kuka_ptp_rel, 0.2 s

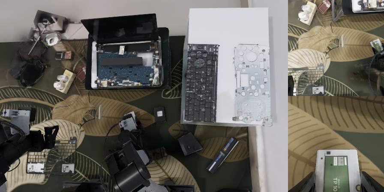R joints 35 126 24 59 11 9, 313 -4 69, 70 26 -66, 36 -93 2, 52. L joints 12 78 97 -84 5 12, 279 225 444, 43 -1 -90, -3 -100 -1, 98. Camera 282 -194 1091, 15 12 -98, 0 -99 -12

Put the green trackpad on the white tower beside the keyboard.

R: PTP_REL {A1 -0.05, A2 -11.71, A3 -1.82, A4 -9.54, A5 3.13, A6 0.91}
R: GRIP(11.8)
